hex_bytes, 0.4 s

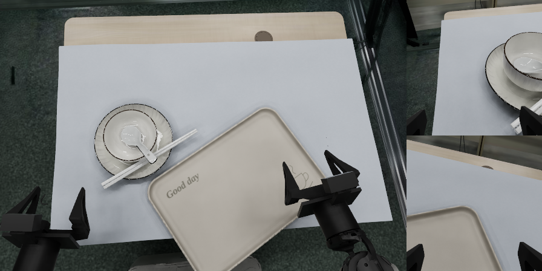R 239 526 68, -18 41 89, 96 -13 25, 82. L -233 547 8, 2 42 91, 100 3 -4, 80. Camera 671, 7 97 22, 100 -7 0

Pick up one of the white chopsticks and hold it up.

8C6686905A016F353B2EF77B8207DE6906F293E39C
